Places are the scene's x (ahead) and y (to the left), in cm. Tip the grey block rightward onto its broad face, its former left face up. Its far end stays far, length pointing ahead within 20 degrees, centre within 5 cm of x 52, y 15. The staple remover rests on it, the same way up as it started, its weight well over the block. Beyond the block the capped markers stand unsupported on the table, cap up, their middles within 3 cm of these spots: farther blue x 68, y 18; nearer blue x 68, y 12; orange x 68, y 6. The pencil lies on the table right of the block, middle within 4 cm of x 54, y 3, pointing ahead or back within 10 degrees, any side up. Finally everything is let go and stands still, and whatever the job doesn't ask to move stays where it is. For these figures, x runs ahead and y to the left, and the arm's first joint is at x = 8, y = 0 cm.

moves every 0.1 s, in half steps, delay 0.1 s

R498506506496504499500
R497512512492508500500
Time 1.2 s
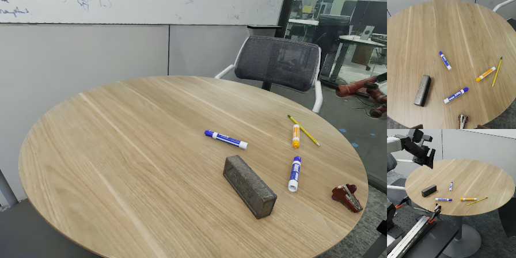C531 R576511318461566564585500552074

R493532527478518498500
R489558541464526497500
R486584554453538496500
R488592561447546496500
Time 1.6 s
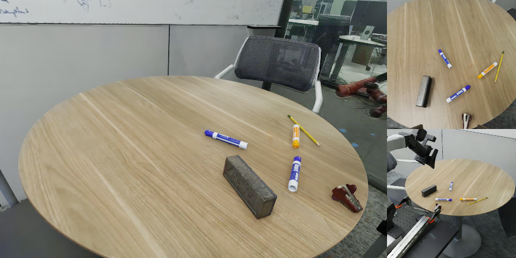C531 R573516322466574558589506544074

R491592564449552499500
R491592566451554499500
R490592561453554498488
R489596559455552498488
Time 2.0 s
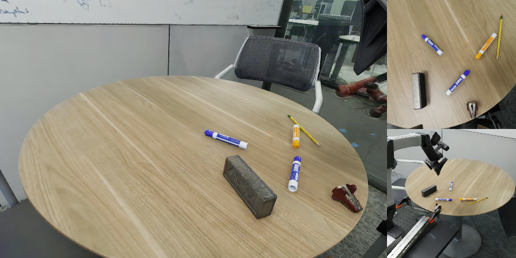C531 R570529332481589541598513518063

R487596557455552498489
R488596553454554500494
R487596550458554501491
R486596544460554504500
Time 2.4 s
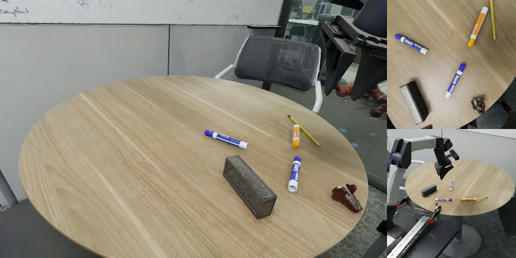C531 R568541340491597524599511489051

R489592534462550504500
R489590526464546505500
R491586518468540504500
R493584513472534503500
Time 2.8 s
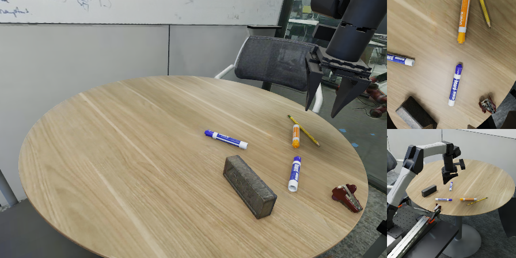C531 R566553346494599508593508463046

R497580505477526502500
R498576499479518501500
R501564496484512500500
R502554494485506500500
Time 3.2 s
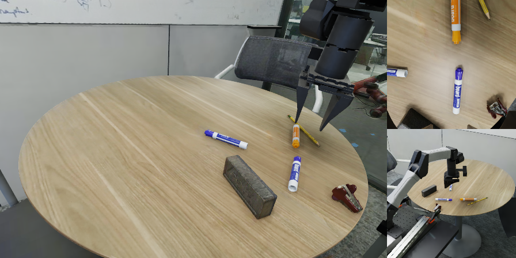C531 R565560348494600503589507455046

R502542492488504499500
R504536493490504499500
R504534493490502499500
R504534491490502499500
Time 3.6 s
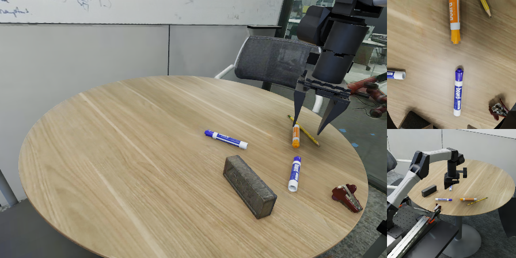C531 R565561348494600503589507455046

R504534491490502499500
R506534491490502499500
R506532491490502499500
R506524493492502498500
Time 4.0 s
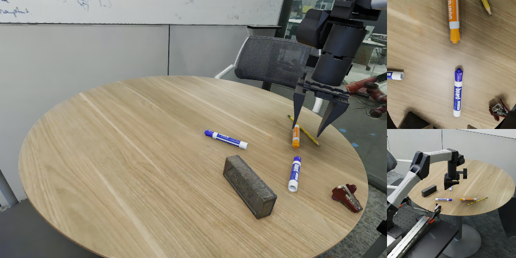C531 R565564347494600500589505454046

R503514495
R499502496
hold
hold
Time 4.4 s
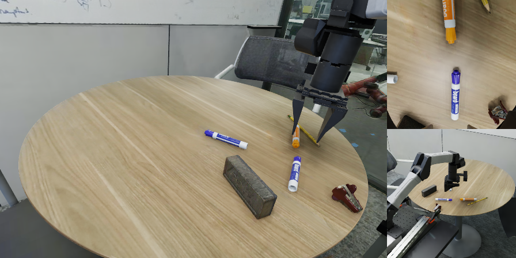C531 R566566347494600498588504453046

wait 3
R501510498
R502522501498500499500
R502550499494500498500
R502576499490500497500
R503594495489500495500
R506598493489500495500
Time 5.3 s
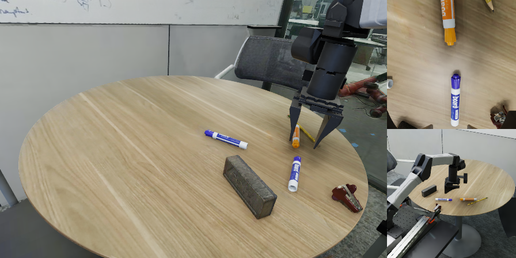C531 R566576346496600494588501453046

R503576495492500498500
R503558497
R503542497
R503534497
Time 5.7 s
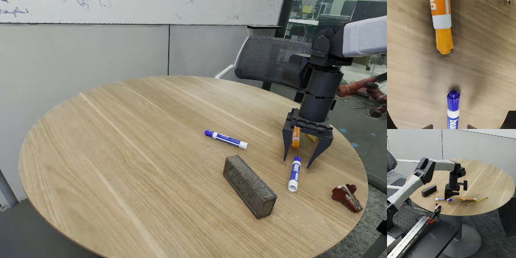C531 R566584346496600493588500453046

R503524495
R503520497
R503518495
R503516497
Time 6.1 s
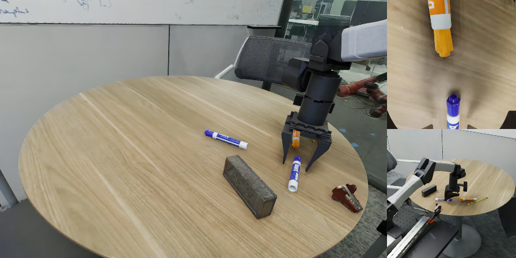C531 R566585346496600493588500453046

R505516497
R503514497
R503512497
R503510497
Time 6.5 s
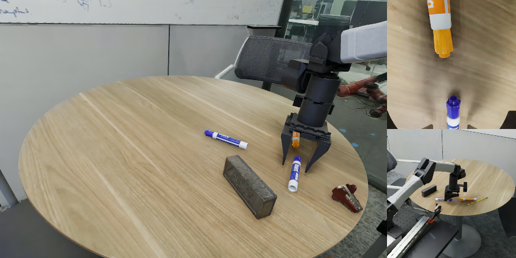C531 R566586346496600492588499453046

R502506501
hold
R501498502
R501496504
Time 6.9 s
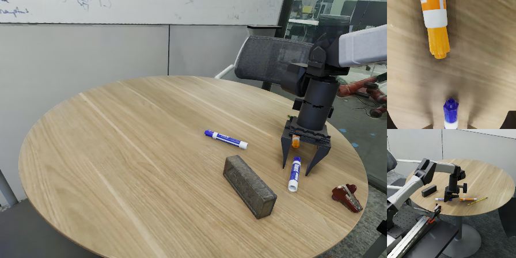C531 R567587345497600491588499453046

R501496504
R499496502
R499496502
R499496502
R499496502
R499496502
R498496501
R499496502
R499496502
R499496502
R499496502
R499496502
R499496502
R499496502502500501460
R499496502502500501460
R500496500502500501469
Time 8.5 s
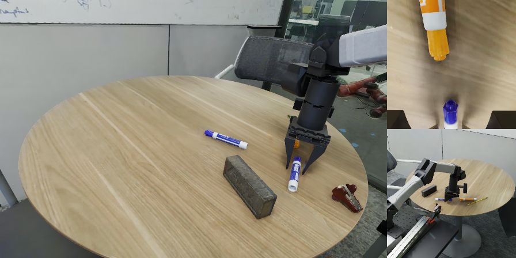C531 R567587346496600492588499453015

R501496498500500500486
R501496498500500500487
R501496498501500498487
R499484504502500501490
R496472507506500502490
R488438522515498506490
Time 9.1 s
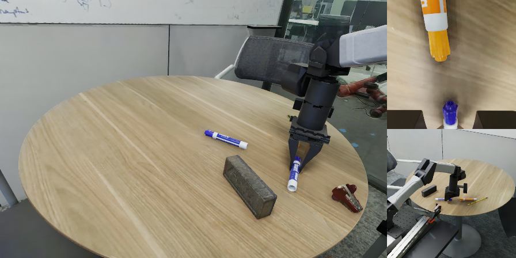C531 R567587346496600491588499452014

R481406534526494511490
R460392551541480519490
R442394557549468525490
R433420544549456525490
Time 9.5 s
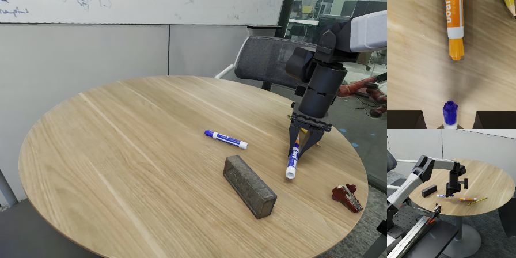C531 R563577354488599509590515458014

R426448522543446524490
R424468507540442521490
R424472505542440519490
R428464508544442520490
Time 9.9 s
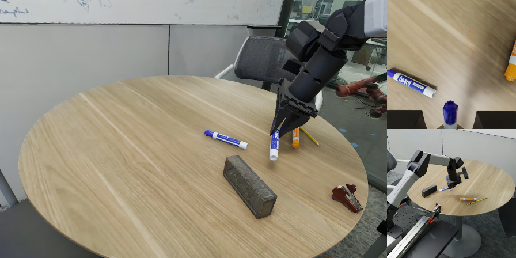C531 R552574360471591529593534489014

R427454512548444521490
R427446512550444523490
R426446507550444523490
R426452499550446523490
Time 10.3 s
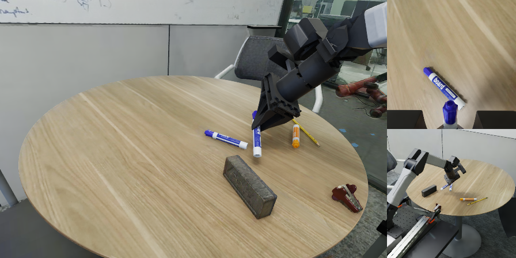C531 R542571365450576542587544524014

R425456493550446523490
R427462485550446523490
R428462481550446523490
R433462478552448522490
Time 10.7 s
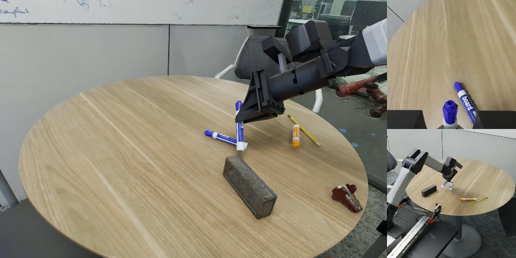C531 R531568367430554547570543556014

R435466479553450520490
R439476474553450518490
R440488470553452518490
R446510461552452514490
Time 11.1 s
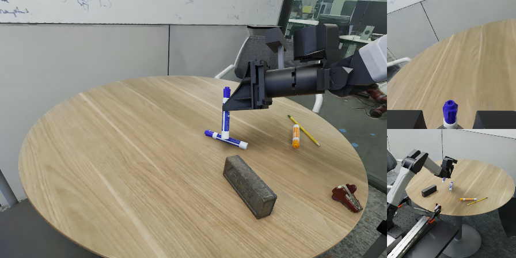C531 R521556369412522542546523586014

R453540452549454511490
R463574443540456504490
R471592437535460501490
R481594445519470497490
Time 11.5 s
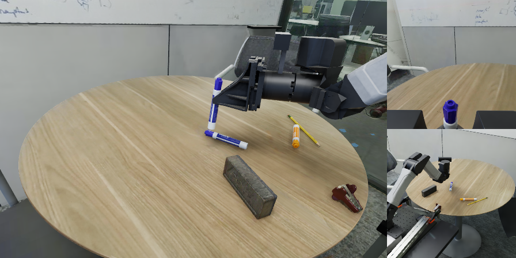C531 R516557365405506529530501596014

R487588455506478493490
R490572466498486493490
R493560473496492493490
R493554478493494494490
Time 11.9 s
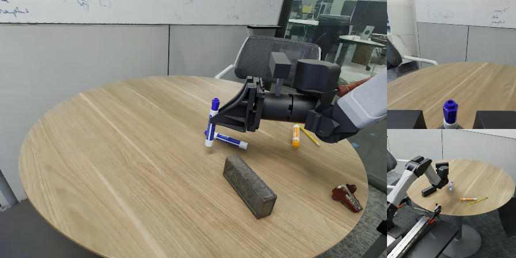C531 R516564360403507523523498597014

R493554480493496494490
R494552482493496494490
R494552482491496494490
R492548483493496496490
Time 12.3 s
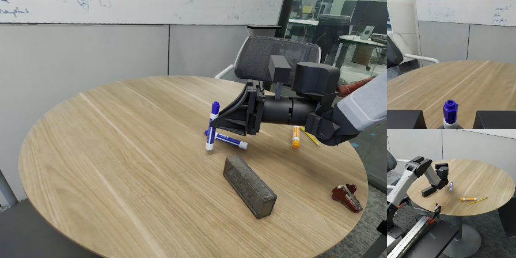C531 R516566360403507522522498597014

R492546483493496496490
R492544483493496496490
R493540486493496496490
R493532488495496497490
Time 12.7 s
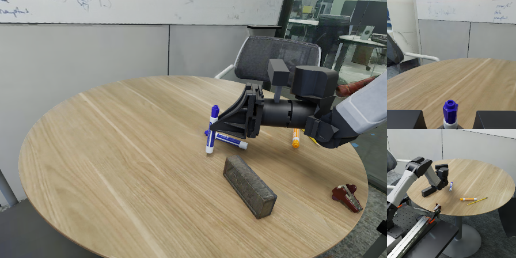C531 R515570358403509521521500598014

R496516493
R496504499
R496504499
R496504499
R496504499
R498502501
R498504501
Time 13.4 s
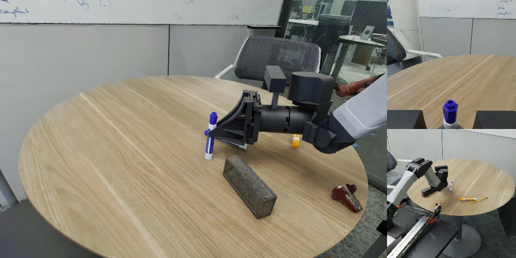C531 R515571358403510520520500598014

hold
hold
hold
hold
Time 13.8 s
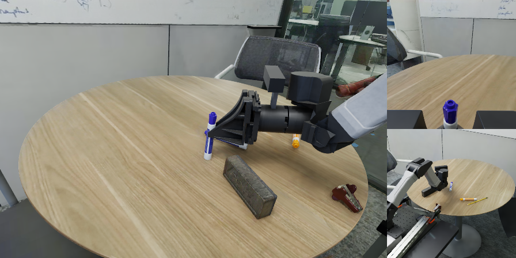C531 R515571358402510520520500598014

R502502501500502500531
R502504501500502500531
R502502501500502500527
R501492502502502501505
R502484507
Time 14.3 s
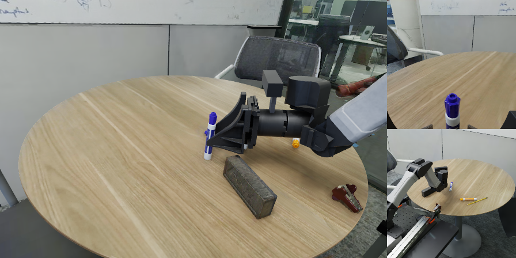C531 R515574357402511519519502598044

R502484507
R503484505
R501484504
R503476505
R502470507505500503500
R517454507507500504500
R531440506509502504500
R560450508501508490500
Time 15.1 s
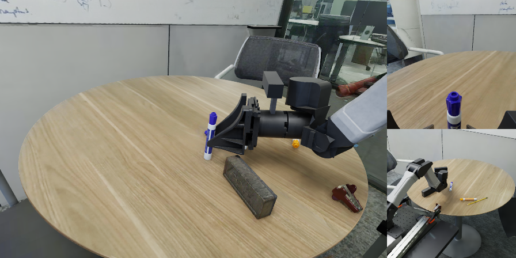C531 R516574355403512519520503598044

R587460515493512478500
R585464522491520463500
R569464528496526453500
R553458526501528449500
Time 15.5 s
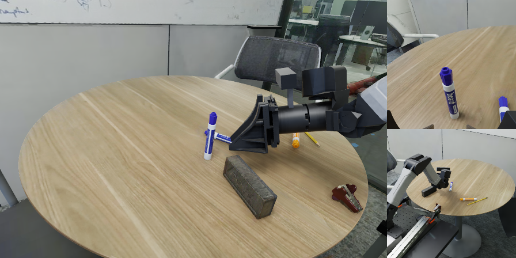C531 R531576354410537523530515594044

R547454527506528446500
R537448532509524449500
R532440537513522452500
R518440548517518465500
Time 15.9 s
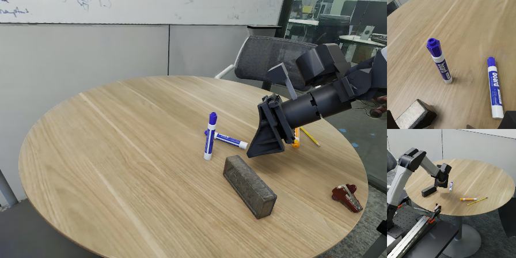C531 R540577350430567525544513589044

R509446554521514476500
R495456557518510488500
R488470555514506493500
R482484545511504499500
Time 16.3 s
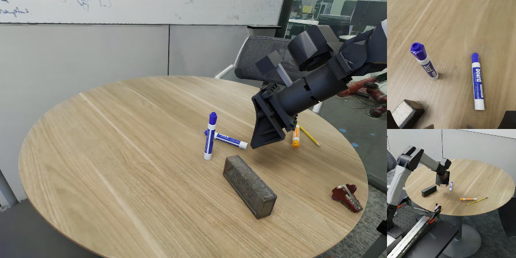C531 R542571357439572534550502587044

R486504531
R493522513
R494522507
R492514506
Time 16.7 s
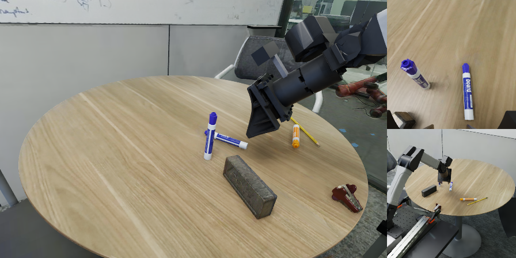C531 R541571360439571536551500586044

R492506506
R492506506
R492506506
R495506505
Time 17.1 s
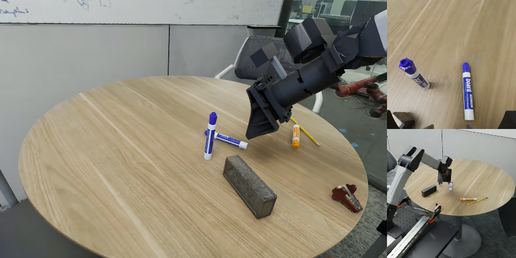C531 R540572360439571536551500586044

R497506503
hold
hold
hold
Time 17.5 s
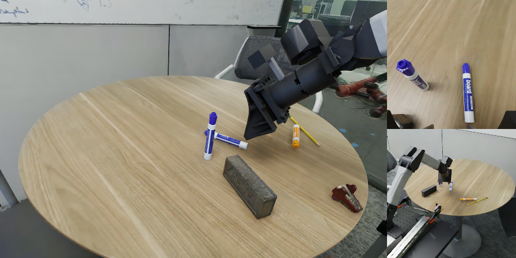C531 R540572360440571536551500586044

hold
R496502507
R493508513
R482520528
R477532541
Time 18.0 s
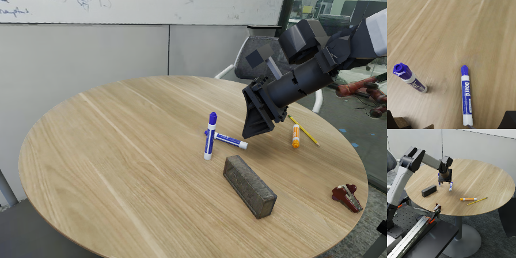C531 R538573363439571536551500586044

R473542549
R473548547
R477546540
R481544534
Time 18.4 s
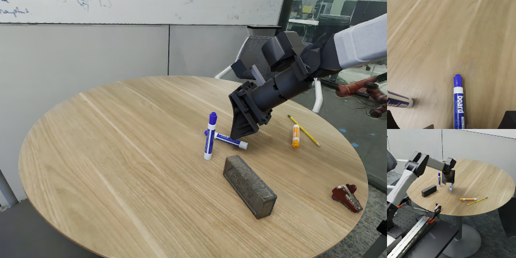C531 R534581371440571535551500586044

R485536525
R489530520
R493522511
R494514507
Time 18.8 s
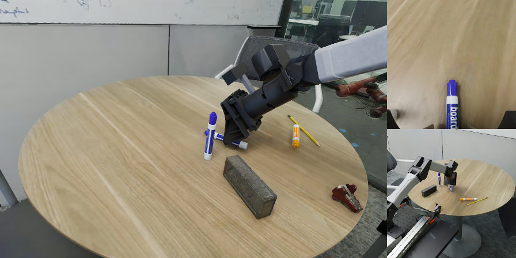C531 R531587375440571536551500586044

R497508503
R498504501
hold
hold
